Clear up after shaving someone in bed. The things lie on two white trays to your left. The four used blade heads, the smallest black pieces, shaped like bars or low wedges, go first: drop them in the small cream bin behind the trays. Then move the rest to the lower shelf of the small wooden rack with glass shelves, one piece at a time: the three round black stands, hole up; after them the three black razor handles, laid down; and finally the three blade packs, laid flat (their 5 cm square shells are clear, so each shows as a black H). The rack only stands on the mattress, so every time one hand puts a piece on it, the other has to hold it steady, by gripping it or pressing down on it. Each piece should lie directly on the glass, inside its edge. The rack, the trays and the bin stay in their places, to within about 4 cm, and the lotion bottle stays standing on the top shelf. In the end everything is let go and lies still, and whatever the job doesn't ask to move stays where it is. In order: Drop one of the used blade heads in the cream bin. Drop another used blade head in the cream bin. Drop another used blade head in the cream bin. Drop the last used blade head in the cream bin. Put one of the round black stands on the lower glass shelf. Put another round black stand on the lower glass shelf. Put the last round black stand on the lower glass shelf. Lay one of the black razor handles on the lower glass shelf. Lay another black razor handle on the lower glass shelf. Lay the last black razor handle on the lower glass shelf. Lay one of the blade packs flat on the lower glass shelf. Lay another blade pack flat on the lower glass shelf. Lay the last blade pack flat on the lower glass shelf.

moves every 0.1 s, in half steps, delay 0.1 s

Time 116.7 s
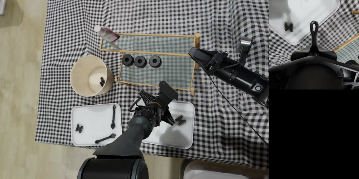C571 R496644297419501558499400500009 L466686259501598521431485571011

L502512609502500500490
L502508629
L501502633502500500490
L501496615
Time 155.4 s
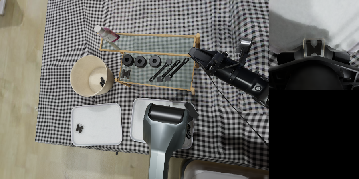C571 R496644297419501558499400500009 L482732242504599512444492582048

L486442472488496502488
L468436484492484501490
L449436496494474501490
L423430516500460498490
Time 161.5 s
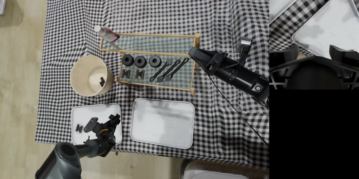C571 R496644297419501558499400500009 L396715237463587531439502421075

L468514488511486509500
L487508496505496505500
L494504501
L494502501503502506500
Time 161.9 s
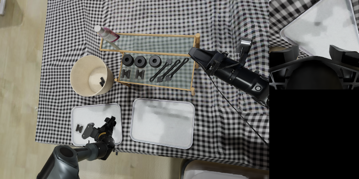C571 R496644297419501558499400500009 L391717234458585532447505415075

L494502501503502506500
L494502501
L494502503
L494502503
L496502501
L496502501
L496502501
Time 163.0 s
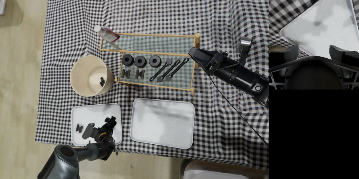C571 R496644297419501558499400500009 L391718234457584532447505415075

hold
hold
hold
L482502498500498500500
L465504494498496500500
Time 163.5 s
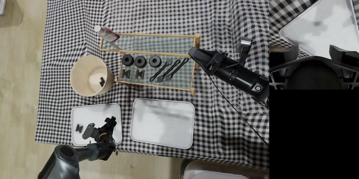C571 R496644297419501558499400500009 L391718234456584533447505416075

L420506490498490502500
L385506484501484504500
L346502479502476504500
L322498478505472505500
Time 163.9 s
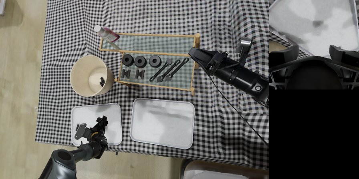C571 R496644297419501558499400500009 L376719233451582531452504412075

L324496480506474503500
L334492481506476503500
L377502485506480501500
L412512493504486501500
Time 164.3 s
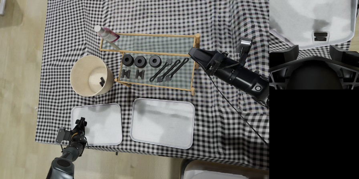C571 R496644297419501558499400500009 L347721230444579525465505406075

L454526500504492499500
L476534503
L485522506502498500500
L485506508500500502500
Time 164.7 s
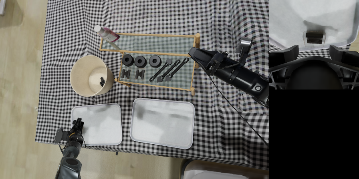C571 R496644297419501558499400500009 L341731228444580524469506405075

L481488508501500504464
L479478509501500504464
L477456509503498506478
L477436509505498507489
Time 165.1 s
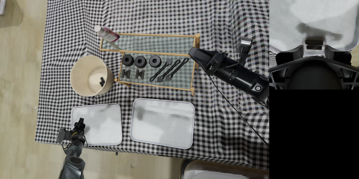C571 R496644297419501558499400500009 L341733228445580523468505405051

L490412515503502508489
L499394522503504508489
L534404532499514510490
L570422539495524511490
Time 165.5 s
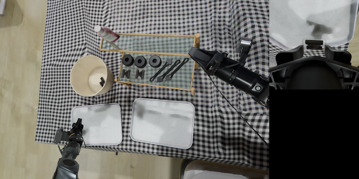C571 R496644297419501558499400500009 L344723229445580524466505406051

L617438550489538511490
L648444554487546512490
L663442558487550512490
L665440558490550513490
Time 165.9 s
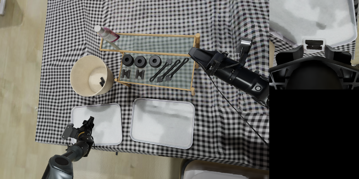C571 R496644297419501558499400500009 L365718233449581529449498414051

L666440555493550511490
L670444553495550511490
L672446551497550508490
L676448548499550506490
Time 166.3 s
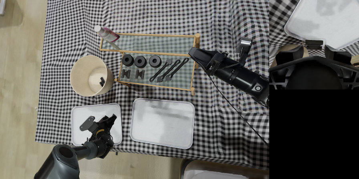C571 R496644297419501558499400500009 L394709241456581539426492433051

L677448546500550502490
L677450544502548498490
L679452542503548496490
L680454539505548493490
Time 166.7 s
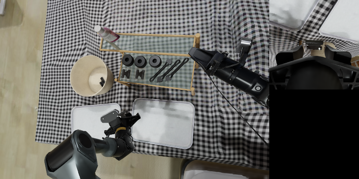C571 R496644297419501558499400500009 L426700249471581551408491461051

L682456535503548490490
L681456531500546488490
L682456535498546488490
L682456533498546488490
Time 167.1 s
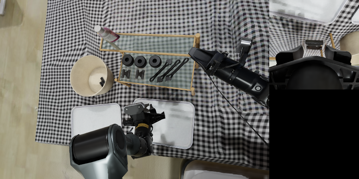C571 R496644297419501558499400500009 L452693257488580559401495486051

L667462527497542490490
L648466523495538493490
L607474517496528497490
L574482511498518496490
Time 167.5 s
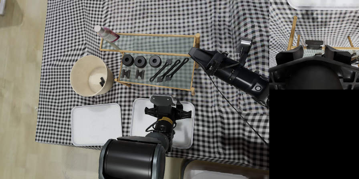C571 R496644297419501558499400500009 L478686263506580560401499512051

L536494501496508499490
L516500496
L505502495
L503502496
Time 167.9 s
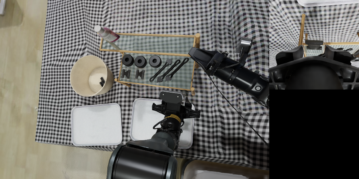C571 R496644297419501558499400500009 L484684264510580559402499518051

L503502496
L503502496
L503502496
L503502496
L503502496
L503502496
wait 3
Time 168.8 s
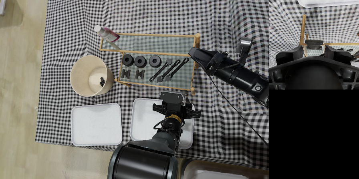C571 R496644297419501558499400500009 L485684263510581558402500518051

hold
L501502508
L502504516
L505504542
L510502561
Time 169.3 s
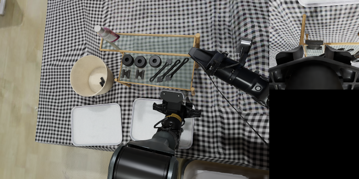C571 R496644297419501558499400500009 L485684265510581558402500518051

L512504577
L513504585500500500490
L512504575
L510504563502498500490
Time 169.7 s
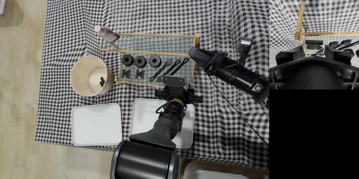C571 R496644297419501558499400500009 L487684278510580559402500518051

L506508544
L504512530504500499490
L502512518
L500510512
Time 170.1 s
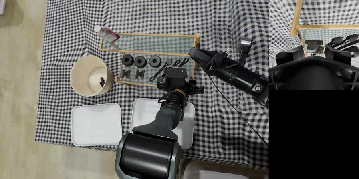C571 R496644297419501558499400500009 L488687284510580558401500517051

L500500512506500499514
L500494514506500499508
L500490514506500499500
L500492514
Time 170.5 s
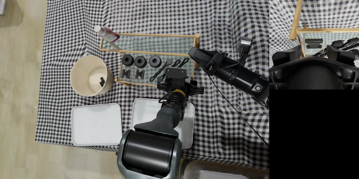C571 R496644297419501558499400500009 L488688284510581558401500517060

L502492512
L500492514
L500492512
L499484508
L499476504502500500500
L498472496
L496472484504500499500
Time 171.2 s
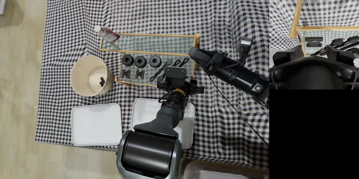C571 R496644297419501558499400500009 L488687284510580559401500517059

L489484445
L483494411
L480498394502502502500
L480498392
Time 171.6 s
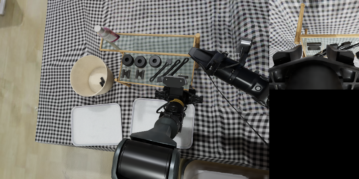C571 R496644297419501558499400500009 L486686270510581558401500517059

L483494417
L488494437
L494498469504502501500
L496502488502502500500
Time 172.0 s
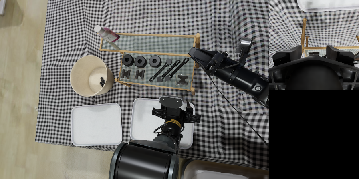C571 R496644297419501558499400500009 L484685258510581558401500517059

hold
hold
hold
hold
